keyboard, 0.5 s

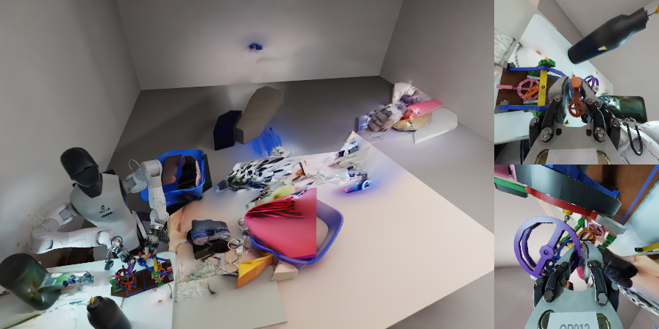R -719 1464 829, 62 67 -41, -16 62 77, 10. L -598 1362 837, -10 38 -92, -61 -75 -25, 18. Camera 1658, 0 62 78, 100 0 0

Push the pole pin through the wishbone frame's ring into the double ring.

R> a5 f6 s2 k1 j2 x10 L> x18
